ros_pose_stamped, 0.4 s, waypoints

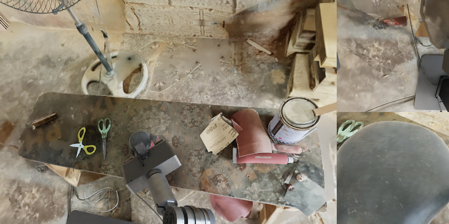R 500 -220 97, 66 55 -51, 64 -77 0, 70. L 454 432 155, -1 1 -100, 4 -100 -1, 80. Camera 315 -461 727, 43 24 -87, 18 -97 -18
right_pose: {position: {x: 0.5004, y: -0.2196, z: 0.0968}, orientation: {x: -0.816, y: -0.294, z: -0.467, w: 0.169}}
right_gripper: {position: 0.0704}
left_pose: {position: {x: 0.4543, y: 0.4316, z: 0.1548}, orientation: {x: -1.000, y: -0.018, z: 0.003, w: 0.005}}
left_gripper: {position: 0.0800}

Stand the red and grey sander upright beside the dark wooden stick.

right_pose: {position: {x: 0.5007, y: -0.2174, z: 0.1332}, orientation: {x: -0.812, y: -0.298, z: -0.472, w: 0.172}}
right_gripper: {position: 0.0288}
left_pose: {position: {x: 0.4542, y: 0.4313, z: 0.1547}, orientation: {x: -1.000, y: -0.017, z: 0.003, w: 0.004}}
